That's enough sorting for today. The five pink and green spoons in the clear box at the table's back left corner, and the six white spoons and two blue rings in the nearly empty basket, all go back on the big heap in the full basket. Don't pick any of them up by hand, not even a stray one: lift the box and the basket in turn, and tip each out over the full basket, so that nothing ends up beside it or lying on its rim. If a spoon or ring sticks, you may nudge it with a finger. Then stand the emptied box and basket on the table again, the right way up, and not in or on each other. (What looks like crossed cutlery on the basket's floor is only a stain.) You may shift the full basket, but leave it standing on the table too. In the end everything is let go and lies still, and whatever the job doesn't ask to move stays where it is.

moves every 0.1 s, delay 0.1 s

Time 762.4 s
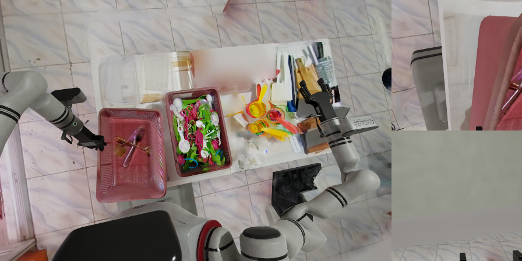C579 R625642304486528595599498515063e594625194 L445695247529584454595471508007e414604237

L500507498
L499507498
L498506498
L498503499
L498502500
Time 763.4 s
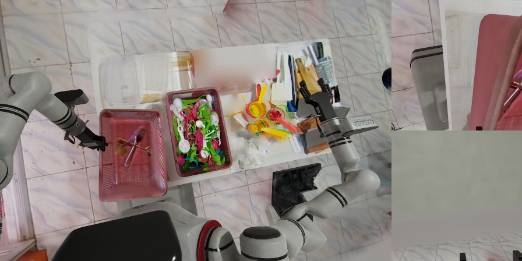C579 R625642304486528595599498515063e594625194 L445698246529583453595471508007e418607237

L497502500
L497502500
L496502501
L496502501
L497502501
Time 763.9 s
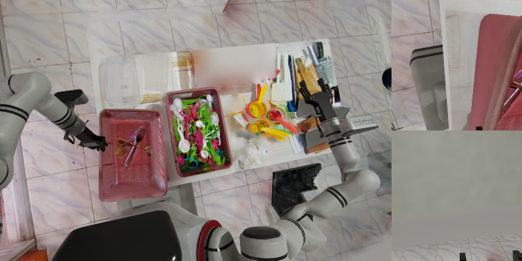C579 R625642304486528595599498515063e594625194 L445698246529583453595471508007e419607237

L497502501
L497502501
L500502501500500506494
L502501501499500511494
L500502502500501507536
L498502502501501502536
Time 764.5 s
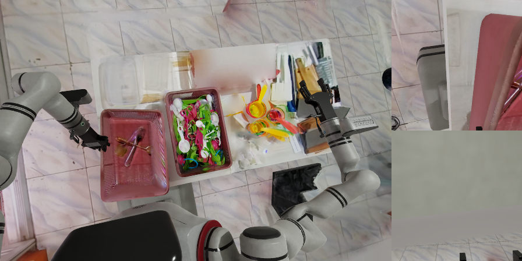C579 R625642304486528595599498515063e594625194 L446698246523585452597479510011e420606238

L496502501501500501527
L496502501501500501508
L496502501
L496502501
L496502501
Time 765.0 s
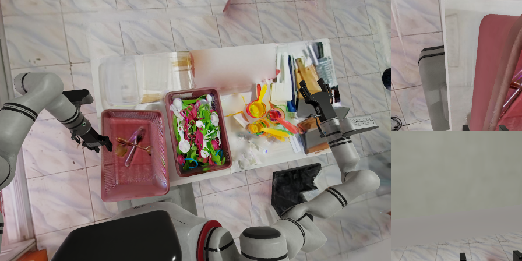C579 R625642304486528595599498515063e594625194 L447698246522585452597479509041e420605238

L495496502
L495490503
L495478505
L495470506
L493459508
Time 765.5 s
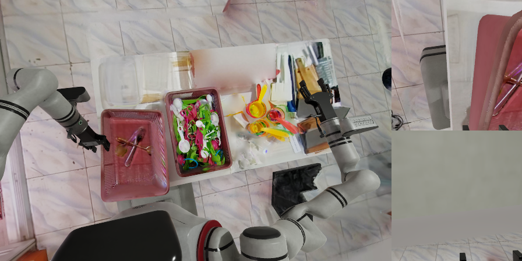C579 R625642304486528595599498515063e594625194 L445692247522585452598480509041e417602238

L491450509
L494468507
L497491503
hold
hold
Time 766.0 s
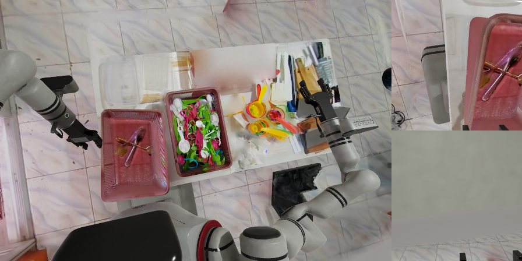C579 R625642304486528595599498515063e594625194 L443677249522585453598480509041e413593239

hold
hold
hold
hold
hold
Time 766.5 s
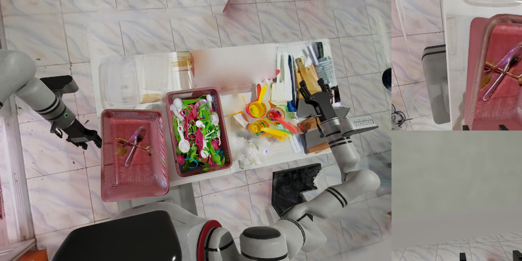C579 R625642304486528595599498515063e594625194 L443677250522585453598480509041e413593239

hold
hold
hold
hold
hold
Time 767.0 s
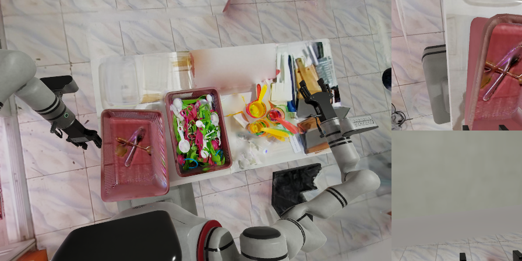C579 R625642304486528595599498515063e594625194 L443677250522585453598480509041e413593239

done
